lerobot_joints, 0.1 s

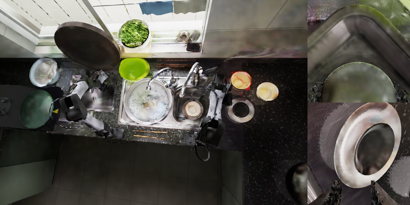R joints -12 90 59 -60 37 -1, 232 -463 97, -13 -59 -80, -15 -78 60, 31. L joints 21 105 60 -31 26 59, 362 366 22, 36 -35 -86, -67 -74 2, 67. Camera -6 -211 1155, 20 19 -96, 9 -98 -17
{"right_j1.pos": -12.0, "right_j2.pos": 89.5, "right_j3.pos": 59.4, "right_j4.pos": -59.8, "right_j5.pos": 37.1, "right_j6.pos": -1.3, "right_grip.pos": 33, "left_j1.pos": 21.0, "left_j2.pos": 104.6, "left_j3.pos": 60.4, "left_j4.pos": -31.3, "left_j5.pos": 26.5, "left_j6.pos": 59.1, "left_grip.pos": 71}

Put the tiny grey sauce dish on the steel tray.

{"right_j1.pos": -12.0, "right_j2.pos": 89.5, "right_j3.pos": 59.4, "right_j4.pos": -59.8, "right_j5.pos": 37.1, "right_j6.pos": -1.3, "right_grip.pos": 32, "left_j1.pos": 21.0, "left_j2.pos": 104.6, "left_j3.pos": 60.4, "left_j4.pos": -31.1, "left_j5.pos": 26.6, "left_j6.pos": 59.2, "left_grip.pos": 68}
